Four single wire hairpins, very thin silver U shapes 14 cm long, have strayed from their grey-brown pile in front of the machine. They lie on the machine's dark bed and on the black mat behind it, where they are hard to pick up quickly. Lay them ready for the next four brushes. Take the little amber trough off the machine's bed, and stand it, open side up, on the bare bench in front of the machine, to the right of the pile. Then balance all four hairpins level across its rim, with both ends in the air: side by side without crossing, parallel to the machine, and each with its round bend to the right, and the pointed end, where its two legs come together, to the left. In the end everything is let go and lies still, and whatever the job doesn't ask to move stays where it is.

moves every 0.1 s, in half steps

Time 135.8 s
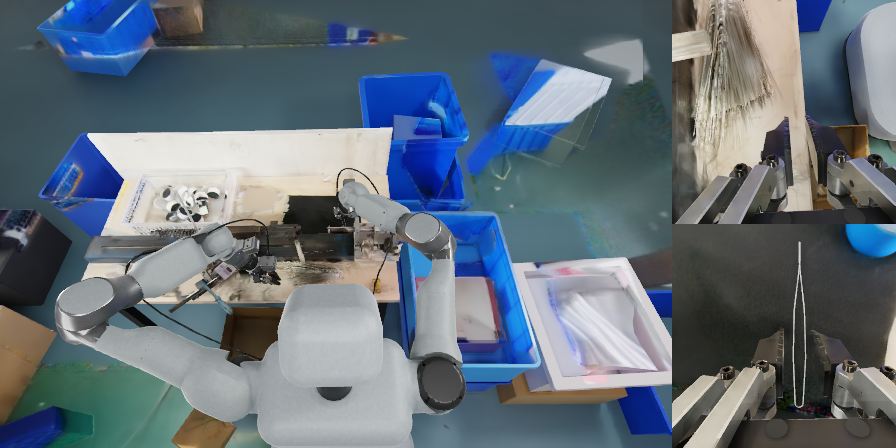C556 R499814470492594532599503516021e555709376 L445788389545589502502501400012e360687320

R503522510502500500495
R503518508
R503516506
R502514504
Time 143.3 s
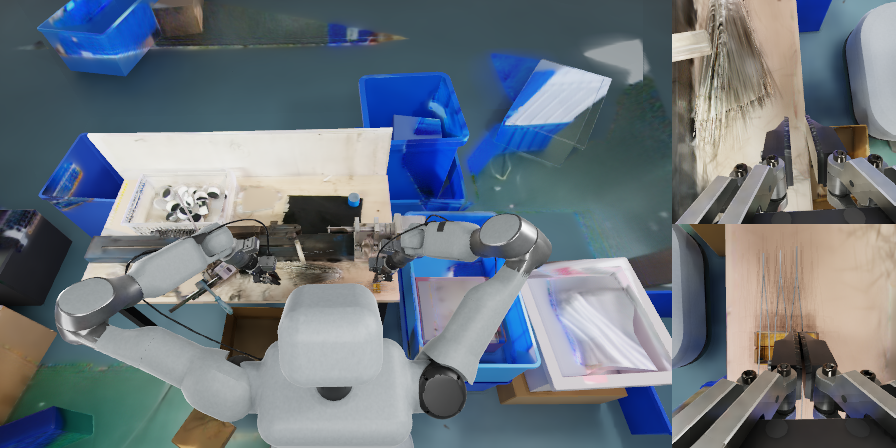C556 R522812399466594503501497600005e592677353 L445788389545589502502501400012e360687320

R500508500
Re506508501
hold
hold
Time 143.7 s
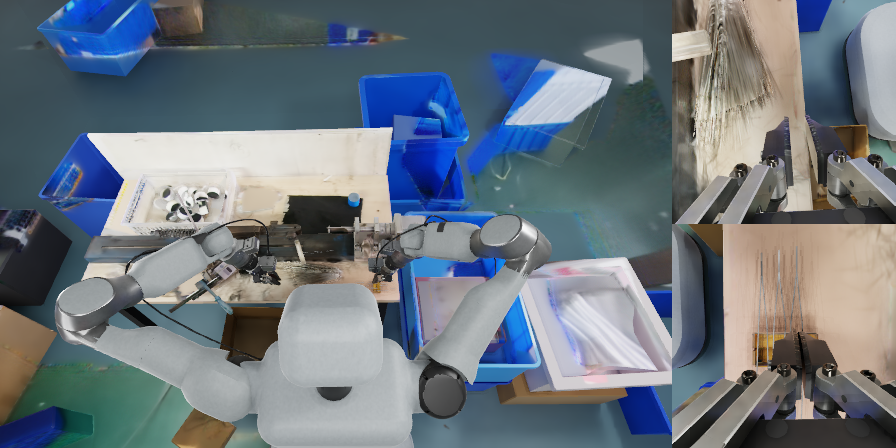C556 R522813399466594503501497600005e592678353 L445788389545589502502501400012e360687320

hold
hold
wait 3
R502500500498500500514
hold
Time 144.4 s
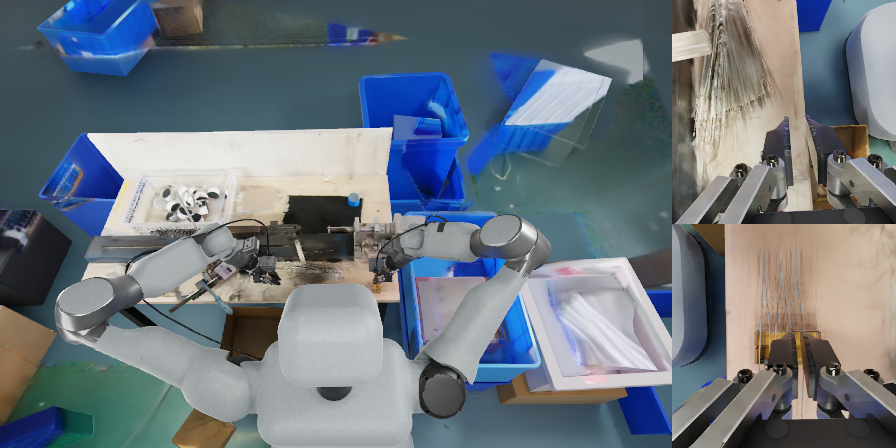C556 R523813399467594502501498600012e592678353 L445788389545589502502501400012e360687320

hold
R498500500500500500495
R498500500500500500495
R498500498500500500495
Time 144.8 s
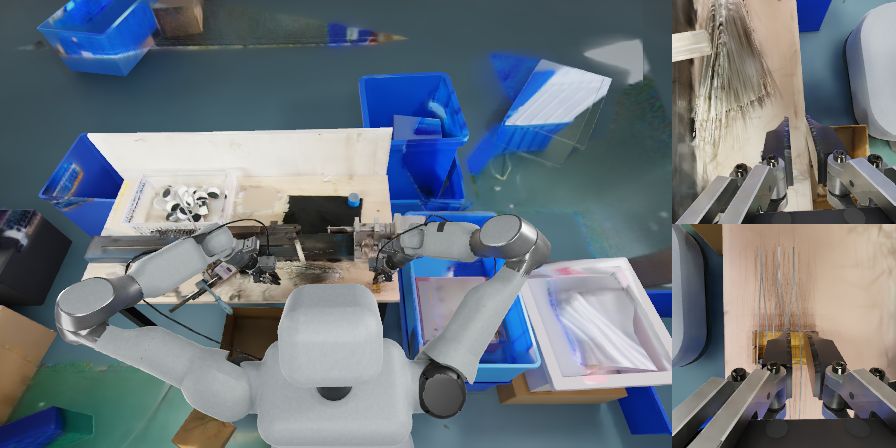C556 R523813399467594503502498600013e592678353 L445788389545589502502501400012e360687320

hold
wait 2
R500494502
R500490502
R500478500
